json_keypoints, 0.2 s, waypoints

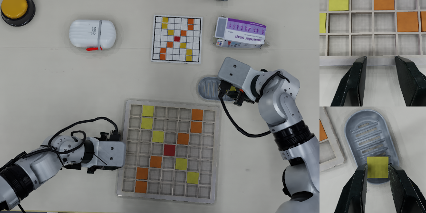R 334 -149 34, 18 39 -90, 90 -43 -1, 25. L 183 108 18, -6 -60 -80, -100 10 0, 33. Camera 141 3 864, 18 2 -98, -1 -100 -2
{"right": {"points": [313.0, -195.7, 142.6, 314.2, -139.2, 34.4, 354.5, -158.2, 34.1]}, "left": {"points": [189.5, 180.0, 113.7, 156.0, 111.0, 17.6, 209.1, 105.8, 17.6]}}

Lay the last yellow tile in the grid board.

{"right": {"points": [291.7, -187.1, 147.8, 295.3, -130.9, 40.5, 326.5, -144.1, 40.0]}, "left": {"points": [187.7, 180.7, 109.8, 153.8, 112.6, 13.2, 207.4, 108.0, 12.6]}}
